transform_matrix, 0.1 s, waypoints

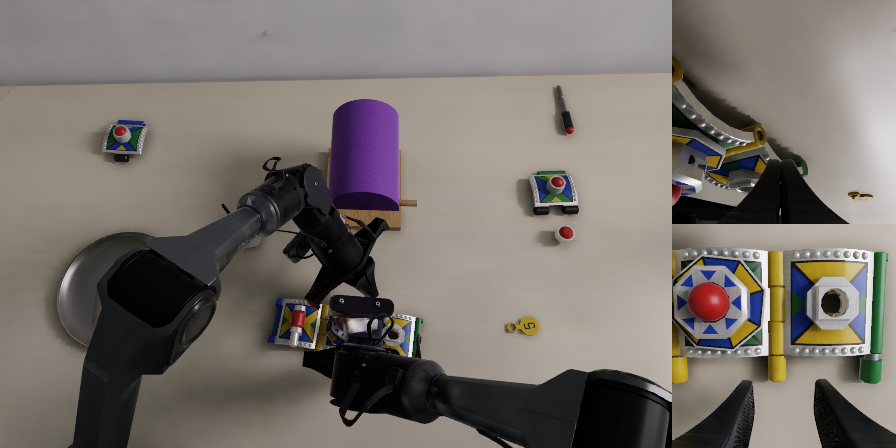R 172 -23 59, 25 -6 -97, -14 -99 3, 35. L 285 -26 49, -37 -45 -81, 77 -63 0, 0. Camera 10 -1 872, 43 3 -90, 1 -100 -3
right matrix: 0.958 -0.143 0.247 0.172 -0.132 -0.989 -0.061 -0.023 0.253 0.026 -0.967 0.059; gripper: 0.035
left matrix: 0.517 0.774 -0.367 0.285 0.629 -0.633 -0.451 -0.026 -0.581 0.002 -0.814 0.049; gripper: 0.000

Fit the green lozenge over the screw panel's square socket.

right matrix: 0.958 -0.138 0.253 0.171 -0.130 -0.990 -0.046 -0.019 0.257 0.011 -0.966 0.067
left matrix: 0.515 0.777 -0.361 0.284 0.631 -0.629 -0.454 -0.026 -0.580 0.006 -0.814 0.049
